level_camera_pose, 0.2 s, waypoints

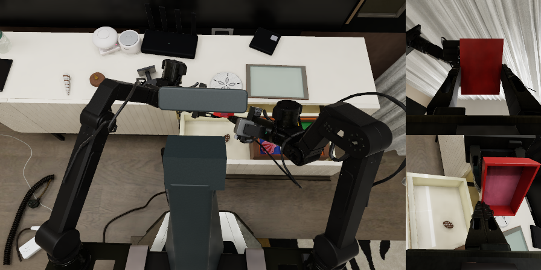R 88 789 355, -77 40 49, 26 -51 82, 2. L 63 768 382, 96 0 -28, 25 -49 83, 54. Camera 1069, 1 93 36, 100 -1 0
R522697339423540549526449582002 L516692345596500472525451583054

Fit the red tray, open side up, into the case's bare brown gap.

R522697339423540549526449582000 L516692345596500471525451583050
